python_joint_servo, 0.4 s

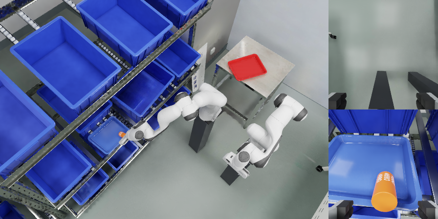R joints 5 52 -29 -90 -22 152 131, 693 -541 96, 12 -58 -81, -98 -19 0, 77. L joints 1 -38 1 -160 0 119 45, 320 258 297, -4 -2 -100, 3 -100 2, 78. Camera 1054 320 2104, -33 -36 -87, -74 67 1
right.servo_j([0.088, 0.915, -0.515, -1.565, -0.379, 2.645, 2.285])
right.gripper.move(0.077)
left.servo_j([0.017, -0.669, 0.018, -2.784, -0.006, 2.076, 0.784])
left.gripper.move(0.078)

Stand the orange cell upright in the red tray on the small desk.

right.servo_j([0.154, 0.968, -0.584, -1.568, -0.427, 2.681, 2.368])
right.gripper.move(0.078)
